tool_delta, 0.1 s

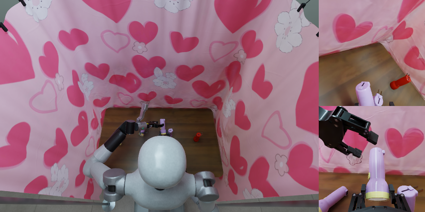R 38 1239 493, -16 -5 99, 98 6 16, 45. L 4 1156 532, 74 56 36, 66 -53 -54, 61. Camera 1364, 0 86 51, 100 0 0

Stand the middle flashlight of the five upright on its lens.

R504500506498508502489 L504497494501499499501
